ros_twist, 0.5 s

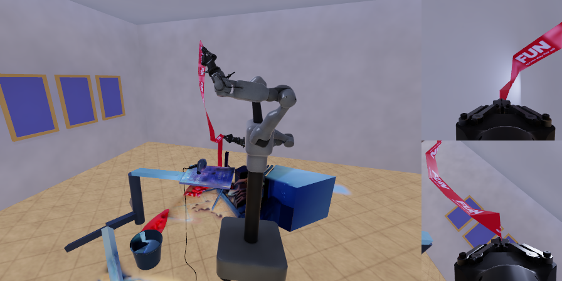R 319 -291 250, 95 17 28, -9 -67 73, 3. L 373 319 962, 44 -41 80, 84 -12 -53, 2. Camera 142 1532 783, 14 -94 -30, -99 -15 0

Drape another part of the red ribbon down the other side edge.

right_twist: {linear: {x: 0.000, y: 0.000, z: 0.000}, angular: {x: 0.00, y: 0.00, z: 0.00}}
right_gripper: {position: 0.000}
left_twist: {linear: {x: -0.076, y: 0.215, z: -0.115}, angular: {x: -0.35, y: -0.01, z: 0.07}}
left_gripper: {position: 0.000}
